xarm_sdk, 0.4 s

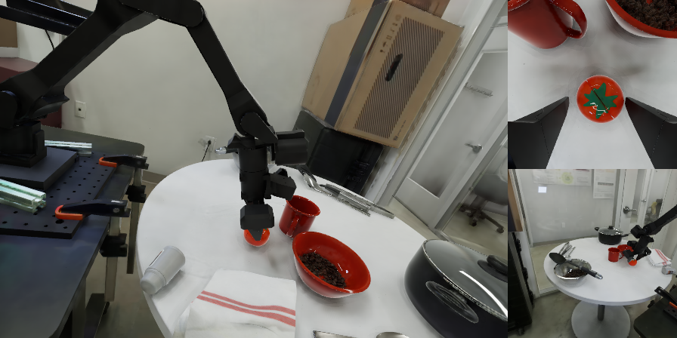R 475 -86 43, 33 -6 -94, -18 -98 -1, 68. Camera 273 -514 359, 31 87 -37, 93 -21 29
arm.set_servo_cartesian([474.8, -86.1, 43.1, -179.7, -19.8, -10.5])
arm.set_gripper_position(670)

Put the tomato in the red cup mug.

arm.set_servo_cartesian([474.9, -86.0, 43.1, -179.7, -19.8, -10.5])
arm.set_gripper_position(500)
